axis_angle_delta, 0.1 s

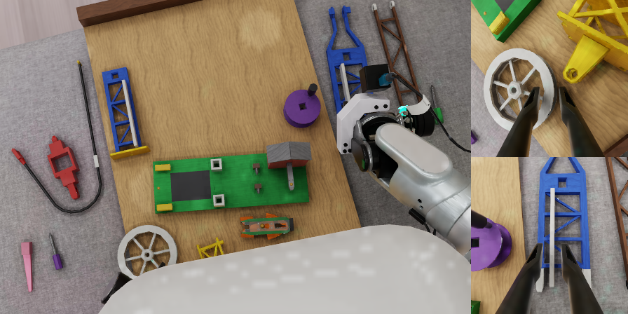R 352 -205 46, 62 -4 -79, -7 -100 -1, 17. L 162 118 27, 57 -13 -81, -65 -68 -34, 18. Camera 163 17 781, 19 -4 -98, -20 -98 0

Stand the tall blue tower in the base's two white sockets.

right position: 0.0 0.0 0.0; gripper: 1.6
left position: -0.2 0.0 0.5; gripper: 1.8
